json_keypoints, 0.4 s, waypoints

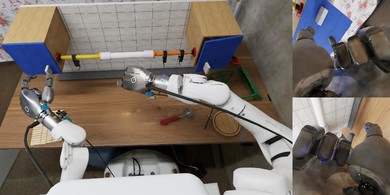R 463 31 286, 62 16 -77, -31 -85 -42, 32, tips -46 -144 240, -42 -183 240, -19 -147 138, 2 -149 134, 22 -156 126. L 477 367 335, 97 -1 -26, 2 100 3, 36, tips -73 145 226, -73 191 227, -35 155 128, -17 158 123, 1 165 116. Camera 19 -17 903, 52 -2 -85, -5 -100 0
{"right": {"points": [389.4, 11.9, 378.8, 471.3, 53.0, 297.0, 455.3, 8.9, 275.3], "thumb": [-46.1, -144.1, 240.4], "index": [-42.4, -183.3, 240.0], "middle": [-18.6, -147.3, 138.3], "ring": [2.3, -149.5, 133.8], "little": [22.3, -156.3, 125.7]}, "left": {"points": [360.7, 369.0, 365.7, 477.2, 395.2, 335.6, 476.0, 339.5, 333.9], "thumb": [-73.4, 145.4, 226.2], "index": [-73.1, 191.0, 226.9], "middle": [-35.3, 155.4, 127.6], "ring": [-16.7, 158.1, 123.4], "little": [1.5, 164.8, 116.4]}}

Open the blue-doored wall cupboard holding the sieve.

{"right": {"points": [391.0, 0.5, 380.6, 471.4, 43.8, 298.2, 453.5, -2.0, 274.6], "thumb": [-46.1, -144.2, 240.3], "index": [-42.4, -183.2, 239.9], "ring": [2.3, -149.6, 133.7]}, "left": {"points": [365.1, 365.6, 353.7, 481.0, 394.9, 323.1, 481.2, 337.6, 322.7], "thumb": [-73.4, 145.8, 226.1], "index": [-72.9, 190.6, 226.8], "ring": [-16.7, 158.0, 123.5]}}
